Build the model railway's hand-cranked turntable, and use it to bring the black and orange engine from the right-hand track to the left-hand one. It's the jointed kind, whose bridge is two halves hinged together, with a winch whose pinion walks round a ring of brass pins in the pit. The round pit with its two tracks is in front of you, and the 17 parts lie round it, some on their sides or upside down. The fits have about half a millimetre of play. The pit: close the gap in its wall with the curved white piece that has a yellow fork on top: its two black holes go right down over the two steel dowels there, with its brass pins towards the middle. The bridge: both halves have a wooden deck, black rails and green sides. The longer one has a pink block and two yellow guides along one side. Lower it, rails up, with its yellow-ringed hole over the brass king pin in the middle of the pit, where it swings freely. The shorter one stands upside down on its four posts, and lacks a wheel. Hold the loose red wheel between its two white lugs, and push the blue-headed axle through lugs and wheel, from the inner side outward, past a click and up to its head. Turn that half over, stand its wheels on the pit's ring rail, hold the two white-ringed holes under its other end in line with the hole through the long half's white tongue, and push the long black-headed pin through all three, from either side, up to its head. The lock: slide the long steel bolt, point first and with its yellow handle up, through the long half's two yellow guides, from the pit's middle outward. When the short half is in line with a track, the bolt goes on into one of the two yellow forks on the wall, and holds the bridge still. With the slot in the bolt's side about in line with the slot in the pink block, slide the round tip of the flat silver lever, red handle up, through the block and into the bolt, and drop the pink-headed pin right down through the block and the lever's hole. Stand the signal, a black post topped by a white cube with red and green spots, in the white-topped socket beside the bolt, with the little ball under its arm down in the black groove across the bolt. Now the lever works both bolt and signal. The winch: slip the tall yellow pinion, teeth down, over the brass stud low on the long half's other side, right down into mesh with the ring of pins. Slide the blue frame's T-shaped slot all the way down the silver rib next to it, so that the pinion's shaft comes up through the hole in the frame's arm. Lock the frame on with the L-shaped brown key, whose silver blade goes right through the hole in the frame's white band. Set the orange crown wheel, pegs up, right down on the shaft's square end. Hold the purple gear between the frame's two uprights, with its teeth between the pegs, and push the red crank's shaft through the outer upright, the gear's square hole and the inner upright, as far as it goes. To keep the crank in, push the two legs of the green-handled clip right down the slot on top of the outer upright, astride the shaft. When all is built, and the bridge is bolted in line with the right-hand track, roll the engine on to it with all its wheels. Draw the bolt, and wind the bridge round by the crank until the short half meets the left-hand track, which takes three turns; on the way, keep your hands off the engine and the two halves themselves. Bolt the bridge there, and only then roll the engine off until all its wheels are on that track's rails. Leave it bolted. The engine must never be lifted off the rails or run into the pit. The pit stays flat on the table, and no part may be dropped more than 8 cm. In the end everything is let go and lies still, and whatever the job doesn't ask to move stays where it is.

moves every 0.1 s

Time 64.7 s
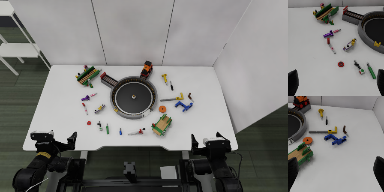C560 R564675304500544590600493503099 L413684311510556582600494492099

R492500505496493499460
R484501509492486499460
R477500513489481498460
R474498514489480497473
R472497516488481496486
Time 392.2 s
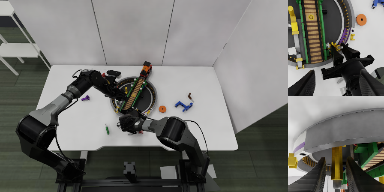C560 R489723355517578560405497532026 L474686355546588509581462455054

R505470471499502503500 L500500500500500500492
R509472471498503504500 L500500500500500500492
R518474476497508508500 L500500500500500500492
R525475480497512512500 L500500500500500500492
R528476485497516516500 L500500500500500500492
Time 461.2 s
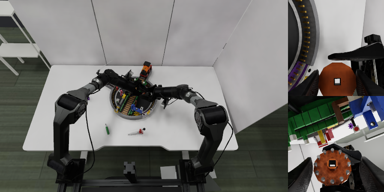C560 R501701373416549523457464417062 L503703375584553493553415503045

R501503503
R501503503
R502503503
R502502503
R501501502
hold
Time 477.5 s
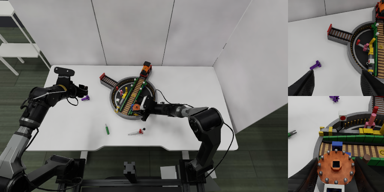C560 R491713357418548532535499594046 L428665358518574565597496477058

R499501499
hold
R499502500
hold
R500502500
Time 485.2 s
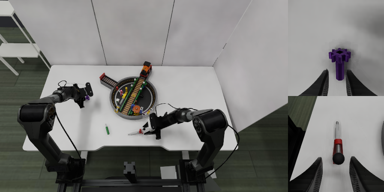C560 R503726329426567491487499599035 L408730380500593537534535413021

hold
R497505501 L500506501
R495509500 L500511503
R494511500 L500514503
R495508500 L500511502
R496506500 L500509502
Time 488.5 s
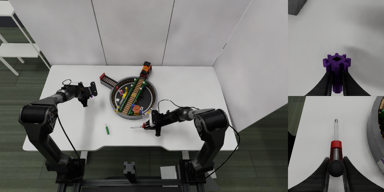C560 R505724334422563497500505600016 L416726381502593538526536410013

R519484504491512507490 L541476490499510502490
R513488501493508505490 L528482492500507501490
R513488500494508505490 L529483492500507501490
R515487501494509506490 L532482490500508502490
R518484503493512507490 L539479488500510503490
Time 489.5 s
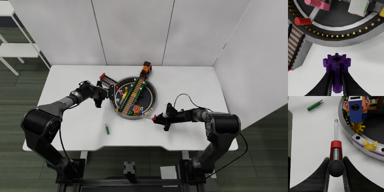C560 R518716341416552513527521594016 L443715374506593537500537407013

R512487502495508507490 L528484490501506502490
R513486502495509508490 L530483489501507502490
R515484504494511509490 L538481486501509503490
R510487501495508507490 L527484489501506502490
R501493500497504505490 L527485488502505502490
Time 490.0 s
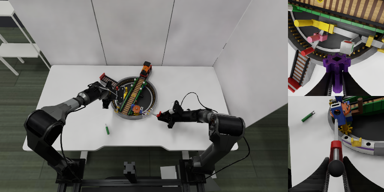C560 R523713343414547521537528589016 L455710370507592537488538408013

R495498500498502504490 L530485487502506503490
R492501501498502503490 L537483485502507503490
R493501499499501503490 L526487488502505503490
R495501498 L526490487501504503490
R498501497 L529491485501505504490
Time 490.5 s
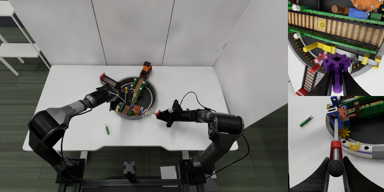C560 R522713345414545523538529588016 L468705366508591540479541411013

R499501496 L536489483502506504490
R499500495 L526491487502504503490
R499500495 L525492487502504503490
R499500496 L525493487502503504490
R499499497 L527493486502503504490
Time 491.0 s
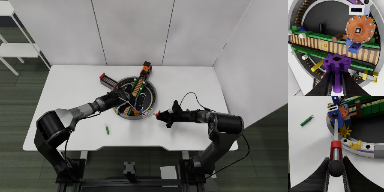C560 R522714344414545523538530587016 L481702361508590543470543415013

L521495488502502503490
L516498490501502503490
L513501491501501503490
L512502492
L510502492501500502490
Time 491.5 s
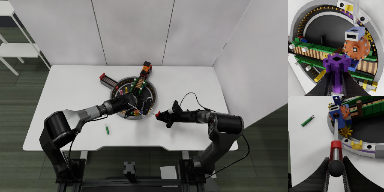C560 R521714344413544522538530587016 L488702358507590544465543417013

L506500494
L502502496
L500504498
L499507498
L499509498
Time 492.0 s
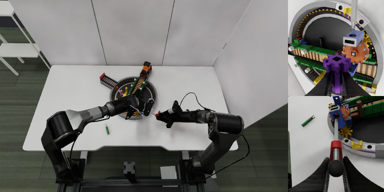C560 R521714344413544522538530587016 L489704357506589545465544417013

L500508497
L500505497
L501502498
L501501498
L501500498
L501500498
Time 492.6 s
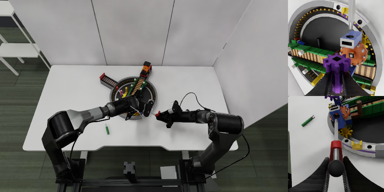C560 R521714344413544522538530587016 L489705357505589544465543417013

L501500498
hold
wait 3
L500502500
L500505499
L500505499
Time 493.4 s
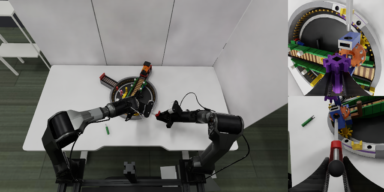C560 R521713344413544522538530587016 L489706356505589545465544417013

L500504500
L500502500
L500502500
L500502500
L500502500
L500502500
L500502500
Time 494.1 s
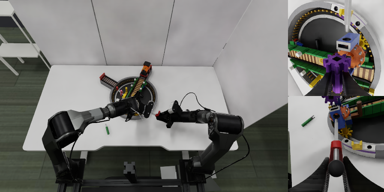C560 R521713344413544522538530587016 L489707356505589545465544417013

L500503500
L500504500
L500504500
L500504500
L501504500
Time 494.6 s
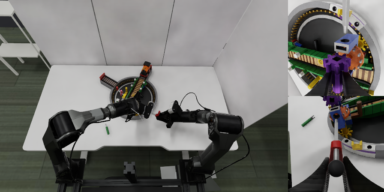C560 R521713344413544522538530587016 L489709356505589545465544417013

L501504500
L502503500
L502503499
L501502499
hold
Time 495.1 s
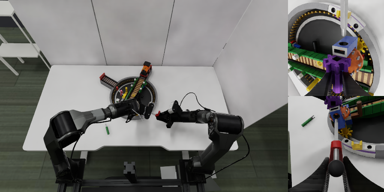C560 R521713344413544522538530587016 L489710356505589545465544417013

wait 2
L500501500
L500502500
L500502500
L500502500
L500502500
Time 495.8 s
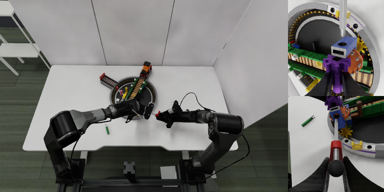C560 R521713344413544522538530587016 L489710356505589545465544417013

L500502501
L500503501
L500504501
L499504501
L499505501
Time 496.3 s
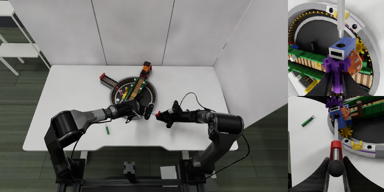C560 R521713344413544522538530587016 L489712356505589545465544417013

L499503501
L499502501
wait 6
L500502501
L500504501
L500505501
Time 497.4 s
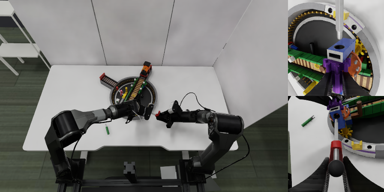C560 R521713344413544522538530587016 L489713356505589545465544417013

L499506501
L500504500
L500503500
hold
hold
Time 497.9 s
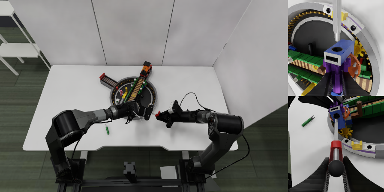C560 R521713344413544522538530587016 L489714356505589545465544417013

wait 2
R498500502
R495500503
R495500502
R497501503
R499502503
R499502503
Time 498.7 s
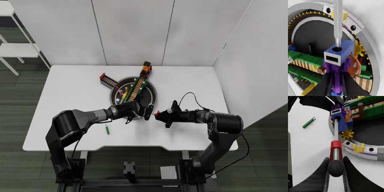C560 R520713344413544522538531587016 L489714356505589545465544417013

R499502503
R499502503
R500502503
R500502503
R499502504
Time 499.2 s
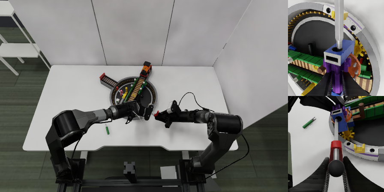C560 R519713344413544522537531587016 L489714356505589545465544417013

R497502504
R496501504
R496501504
R496501504
R496501504
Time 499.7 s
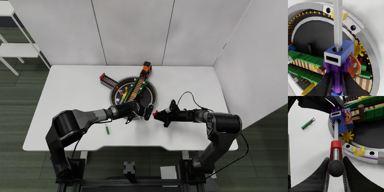C560 R518713345413544522538530588016 L489714356505589545465544417013

R497501503
R498501502
R499501502
R500501502
R500501502
R500502501
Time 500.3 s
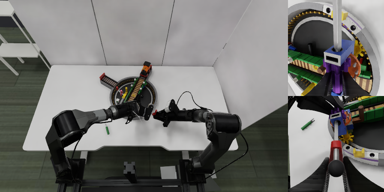C560 R517713345413544522538530588016 L489714356505589545465544417013

hold
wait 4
R500500501
R499499500
hold
R499500500
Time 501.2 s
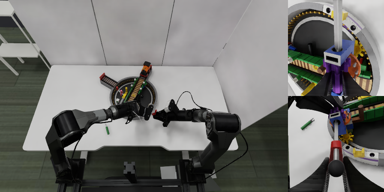C560 R517713345413544522538531587016 L489714356505589545465544417013

R499500500
R499500501
R498499501
hold
R498500501
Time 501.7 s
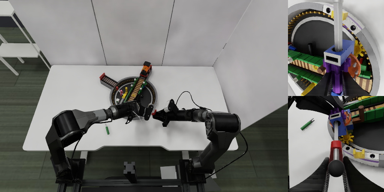C560 R516713346413544522538530588016 L489714356505589545465544417013

R497500501
R496500502
R496500502
R497499501
R498500500
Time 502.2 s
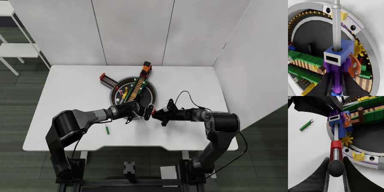C560 R515713346413544523538530588016 L489714356505589545465544417013

hold
hold
R499500499498500500507 L500500500500501500507
R499500499
R498500500
hold
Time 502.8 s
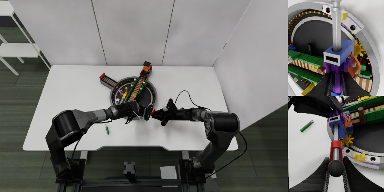C560 R515713346413545522538531587016 L489715356505589545465544417013

R498500500
hold
R498500501
R497500501
R496499501
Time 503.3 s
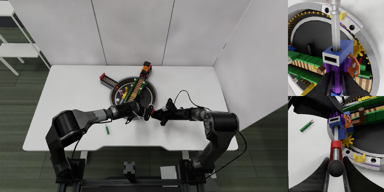C560 R514713347413545522538531587016 L489715356505589545464543417013

R496500501
R497499501
R498500501
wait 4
R498499500
R496499501
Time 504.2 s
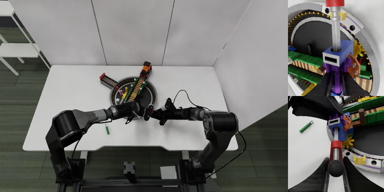C560 R513713347413545522538531587016 L489715356506589545464543417013

R494499502
R493499502
R493499502
R494499502
R495499501
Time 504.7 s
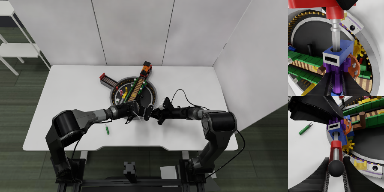C560 R511713348414545522538531587016 L489715356506589545464543417013

R497500501
hold
hold
hold
hold
L500499500500499500514
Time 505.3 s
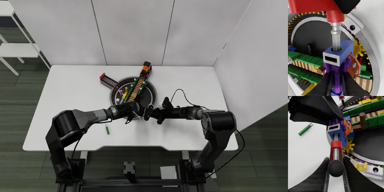C560 R510713348414545522538531587016 L489715356506589545464543417015

L500499500500499500511
L500499500500500500505
hold
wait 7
L494491497
L488482494
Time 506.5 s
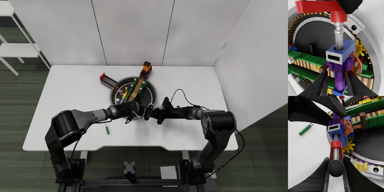C560 R510713348414545522538531587016 L489712356507589545465545418023

L484477491
L482479490
L485488492
L489495494
L493501495
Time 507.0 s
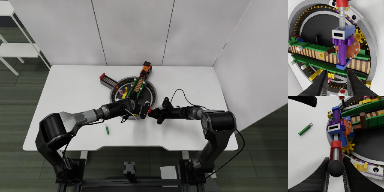C560 R510713348414545522538531587016 L485704354507589546465545418023

L495504497
L495505497
L496505497
L496505497
L497504498
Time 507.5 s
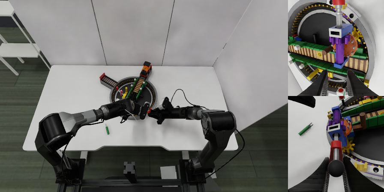C560 R510713348414545522538531587016 L484705354506589545464544418023

L498502499
hold
hold
hold
R498499500500500500490
R495499501
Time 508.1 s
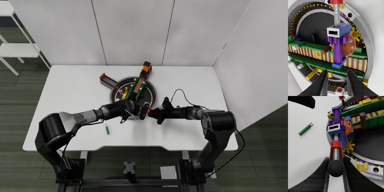C560 R510713348413545522538531587016 L484705353506589545464544418023

R494499502
R493499503
R494500504
R495501504
R496501503
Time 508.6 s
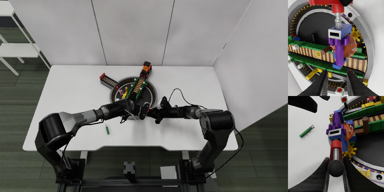C560 R507713349413544521537531588016 L484705353506589545464544418023

R498501503
R499501502
R500501502
R500501502
R500501502
R501501502
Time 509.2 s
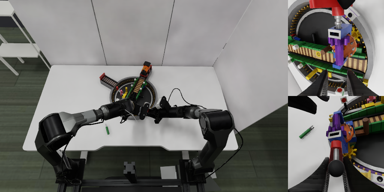C560 R507713349413545521537531587016 L484705353506589545464544418023

R501501501
hold
hold
hold
hold
L496500503493499500509
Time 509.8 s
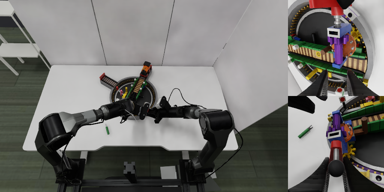C560 R507713350414545522538531587016 L484705353506589544464543417025

L492500506485498499509
L491500508480500497505
L493502507478501496500
L496503505478504494500
L498502505479505491500
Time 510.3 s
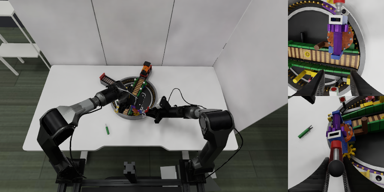C560 R507713350414545522538531587016 L479704356510598519467521408032

L500502505480507489500
L501501505482507487500
L502504505484508486500
L504506505486507487500
L504506504490505490500
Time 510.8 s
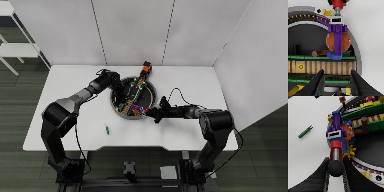C560 R507713350414545522538531587016 L479705359528596495462506408032

L505507502495503495500
L505508500498502498500
L505509500
L505511500
L504510499
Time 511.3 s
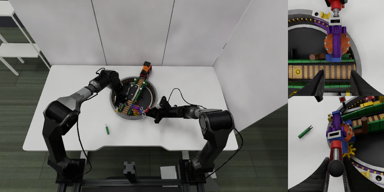C560 R507713350414545522538531587016 L479707359530595491461504408032

L504508500
L505505501
L505504501
L505504501
L504503501
